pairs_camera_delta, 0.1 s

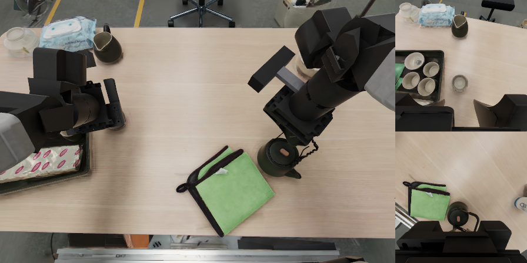R 210 14 445, -8 32 95, 69 -66 28, 29. L -228 -22 521, -12 -19 97, 97 -21 8, 73. Camera 548, -1 -43 -90

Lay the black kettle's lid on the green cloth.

R: position x=+2 y=+11 z=+3 rotation rx=-3.9 ry=+0.8 rz=-1.8 grip=-1 | L: position x=+0 y=+1 z=+0 rotation rx=+0.0 ry=+0.1 rz=+0.1
